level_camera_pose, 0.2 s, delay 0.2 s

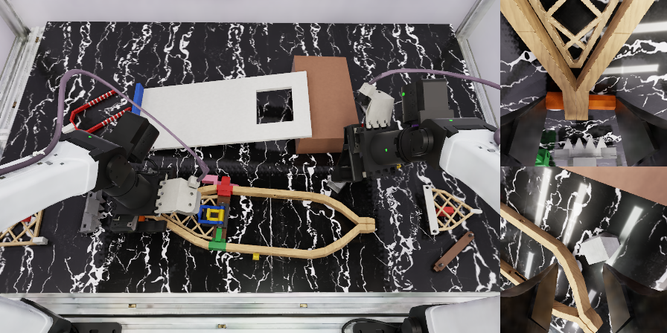R 199 651 316, -50 80 33, 85 39 35, 49. L -205 704 251, 23 97 -1, -7 0 -100, 71. Camera 724, 1 89 45, 100 -1 0
R550663329450580533585539535049 L449676313523597499493500400071

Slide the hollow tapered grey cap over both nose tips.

R551663329466592518556504583049 L449676313523597499493500400055
